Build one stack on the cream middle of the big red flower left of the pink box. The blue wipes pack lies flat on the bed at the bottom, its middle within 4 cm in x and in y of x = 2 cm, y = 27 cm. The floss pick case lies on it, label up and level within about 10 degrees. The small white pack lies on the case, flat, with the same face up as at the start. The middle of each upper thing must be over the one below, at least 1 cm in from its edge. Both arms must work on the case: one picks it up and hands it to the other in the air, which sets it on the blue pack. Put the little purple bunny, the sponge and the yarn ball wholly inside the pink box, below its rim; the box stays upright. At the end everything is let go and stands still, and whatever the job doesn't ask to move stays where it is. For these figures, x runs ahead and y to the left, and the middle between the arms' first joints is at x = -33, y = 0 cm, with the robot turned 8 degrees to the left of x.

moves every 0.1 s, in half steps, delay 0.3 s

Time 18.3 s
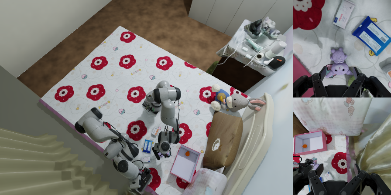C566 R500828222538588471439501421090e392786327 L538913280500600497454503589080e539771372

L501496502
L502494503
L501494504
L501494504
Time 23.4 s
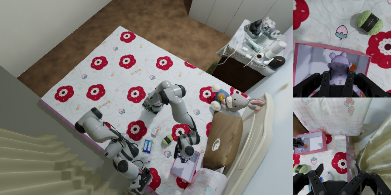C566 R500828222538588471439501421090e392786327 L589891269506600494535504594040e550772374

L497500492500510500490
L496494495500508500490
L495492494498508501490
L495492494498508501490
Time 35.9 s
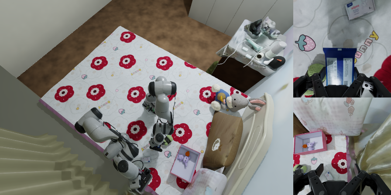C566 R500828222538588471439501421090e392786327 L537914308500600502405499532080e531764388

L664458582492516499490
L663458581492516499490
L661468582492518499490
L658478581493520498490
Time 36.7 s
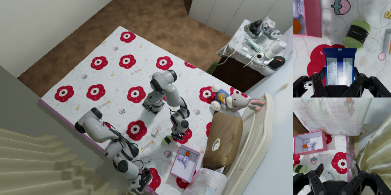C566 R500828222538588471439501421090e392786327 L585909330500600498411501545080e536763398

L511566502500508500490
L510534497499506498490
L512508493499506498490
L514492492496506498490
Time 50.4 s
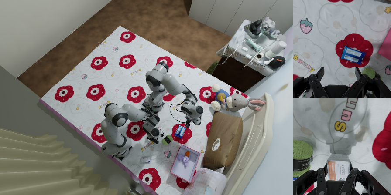C566 R534916327513598516414503551060e443774333 L596887348484599497495496400089e523762412

R610422443506530505490 L426480428490420550493
R606428441504528505490 L425476433487420550493
R580446447501522504490 L428482441486424545493
R558460454498518504490 L430490447487428542500
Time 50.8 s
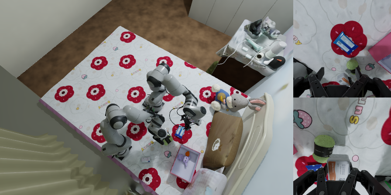C566 R552903322515597519422500563060e446772330 L584884337464591481536495407086e524762411

R526478465495512504490 L438506457488446531500
R508492474494508505490 L448518467492462519500
R496500478492504506490 L463512480497476510500
R493502478492504506490 L477502490499486506500
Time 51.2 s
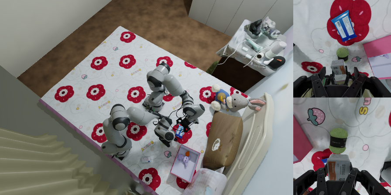C566 R562896318517596521427498569060e451773329 L576884329456581462563499422082e525762411

R494502475494504505490 L488492494500492503500
R494500475495504504490 L494488495500494500500
R496498478 L496488495500494500500
R496498485 L495488496500494500500
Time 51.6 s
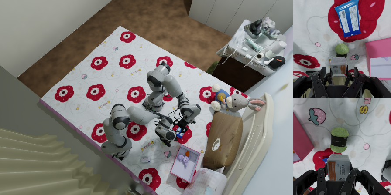C566 R562897318516597519428499569060e451773330 L572887327455579458569500427082e525762411

R498498491 L495488496
R496498498 L493492498
R497498502 L494496499
R495498504 L496500501
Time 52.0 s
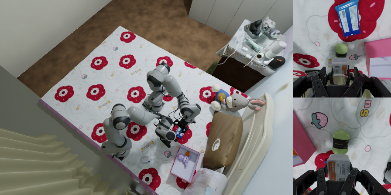C566 R562897315515597517429499570060e451773330 L572886326456579457570500429082e524762412

R495500504
R495500506
R495500506
R495500506
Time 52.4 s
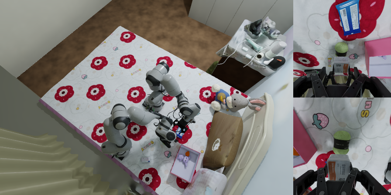C566 R562896315516597517429499570060e451773330 L572885326457579456571500429082e523762413

R495500506
R496500505
R496500505
R498498504
R500498503
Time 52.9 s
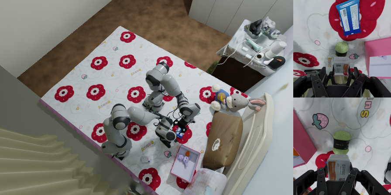C566 R561897315515597517429499570060e451773330 L571885326457579457571500429082e522762413

hold
hold
hold
hold
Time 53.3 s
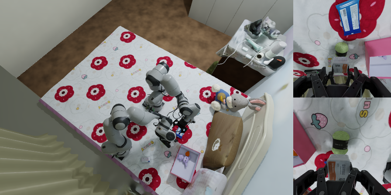C566 R561896316515597518429498570060e451773330 L571885326457579457571500429082e522762413

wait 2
L496520495
L490538490501500502500
L480558483
L469570476
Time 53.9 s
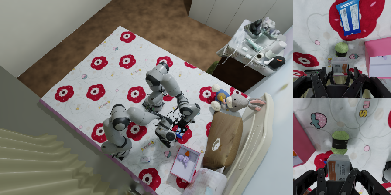C566 R561896316515597518429498570059e451772329 L572885326457579456571499429082e523762413

L469566476
L473556478501506502500
L485538486500506500500
L492522493499506498500
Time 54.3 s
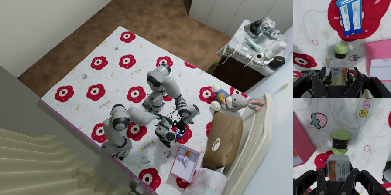C566 R561896316515597518429498570059e451772329 L568893322457579456572501431082e526762409

L498510494499506498500
L501502494496506498500
L501502494496506498500
L501502494
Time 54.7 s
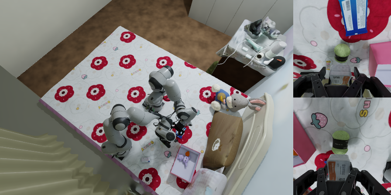C566 R561896316515597518429498570059e451772329 L566897322456579457572502431082e529762406

L499504496497504500460
L499504496500502500460
L500504497500500500460
L502504499500500500460
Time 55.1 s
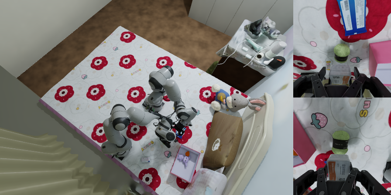C566 R561896316515597518429498570059e451772329 L566896322456579457571501429081e529762406

L500502500501500502460
L501502502501500502460
R504500502 L501502502501500502460
R504498502
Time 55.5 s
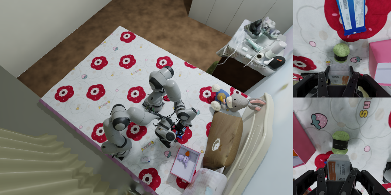C566 R561897315515597518429498570059e451772329 L566897321456579457570500429059e530762405

R504498502
R504498502
R504498502
R504498502
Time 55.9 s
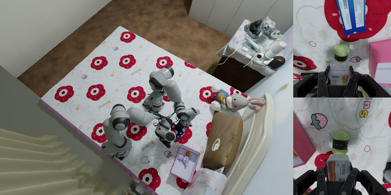C566 R561897315515597518429498570059e451772329 L566897321456579457570501429059e530762405

R504498502
R504498502
R504498502
R504498502
R504498502
R504498502
R504498502
R504498502500500500523
R502498503500500500523
R502498503500500500523
R500500500498500501514
R486484488 L501496502
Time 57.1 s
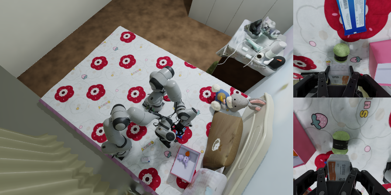C566 R561896316515597518428499570068e451773329 L566897321456579457571501429059e531762405

R479466478 L501492502
R457434452 L500492503
R437412430498506504500 L498492501
R408426394495506506500 L498492501
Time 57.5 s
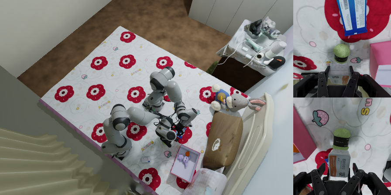C566 R563894316516597518427500568082e449772329 L566898321455579458570502429059e532762404

R388448367492506509500 L498492501
R373472350487504510500 L497492502
R366486341487504510500 L497494502
R363490340487504510500 L497494502
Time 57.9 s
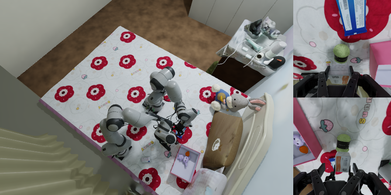C566 R554880301515597517428498569082e440771328 L567898321455579458570502429059e532762404

R361490344490502510500 L497494502
R363490350491502512500 L496496505
R364490352493502510500 L495498506
R366492351493502510500 L495502506
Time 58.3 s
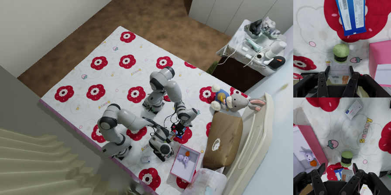C566 R538876277511599511428500569082e435772331 L567897320456579457570501429059e531762405

R366492351496502511500 L495502504
R367492352496502511500
R368494357496502511500
R370494360497502510500
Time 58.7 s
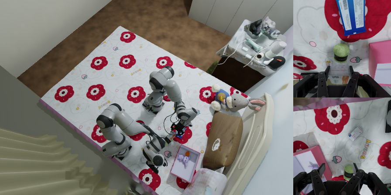C566 R524872256508599506428502569082e435773331 L566897321456579458571501429059e530762405

R371496364498502511500
R381500374500502510500
R393502380503500510500
R422508406505500506500
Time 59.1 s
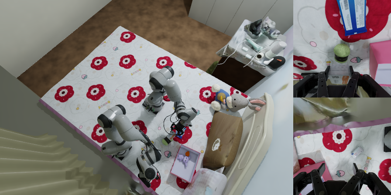C566 R504867229504600499429503570082e440771329 L566897321456579458570501429059e530762405

R448514427508500504500
R473522458510498503500
R487526480510498503500
R495526494508498501500 L515506506499496498490
